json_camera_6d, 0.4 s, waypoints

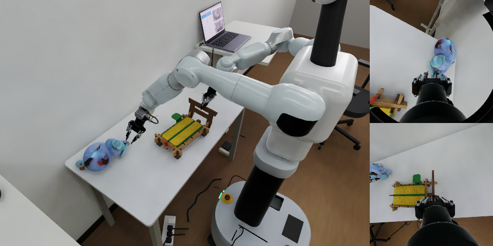R 104 -88 1330, -35 69 63, 66 -30 69, 17. L -292 93 1195, -49 72 49, -84 -54 -3, 26. Camera 962, 0 -74 -67
{"right": {"position": [0.104, -0.088, 1.330], "rotation": [-0.670, -0.654, 0.351, 0.656, -0.302, 0.692], "gripper": 0.017}, "left": {"position": [-0.292, 0.093, 1.195], "rotation": [-0.241, 0.429, -0.871, -0.839, -0.543, -0.035], "gripper": 0.026}}

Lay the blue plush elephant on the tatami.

{"right": {"position": [0.104, -0.093, 1.326], "rotation": [-0.672, -0.653, 0.348, 0.652, -0.299, 0.697], "gripper": 0.020}, "left": {"position": [-0.296, 0.099, 1.201], "rotation": [-0.230, 0.433, -0.872, -0.846, -0.532, -0.040], "gripper": 0.026}}
